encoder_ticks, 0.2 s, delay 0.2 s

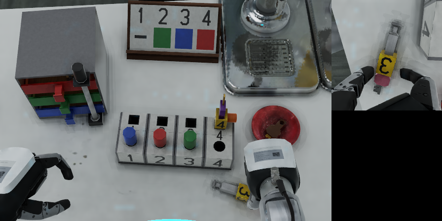R joints 7 -31 26 -33 -85 29 57, 254 -144 31, -15 4 -99, 99 -8 -15, 41, tips 11 105 171, 8 166 178, -1 112 105, -22 117 102, -41 128 102. L joints 38 40 31 -23 14 -24 -31, 217 189 133, 3 -70 -72, 99 -6 9, 34, tips 13 108 163, 20 165 177, 17 111 102, 38 117 97, 57 126 93. Camera -18 -4 843, 48 3 -88, 2 -100 -3
2126,1695,2348,1670,1077,2374,2698,41,11,105,171,8,166,178,-1,112,105,-22,117,102,-41,128,102,2482,2505,2399,1786,2208,1770,1693,34,13,108,163,20,165,177,17,111,102,38,117,97,57,126,93

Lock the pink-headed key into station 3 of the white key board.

2138,1704,2358,1700,1084,2371,2662,47,11,105,171,8,166,178,-1,112,105,-22,117,102,-41,128,102,2482,2505,2399,1786,2208,1770,1693,41,13,109,163,20,164,177,17,111,102,38,117,97,57,126,93
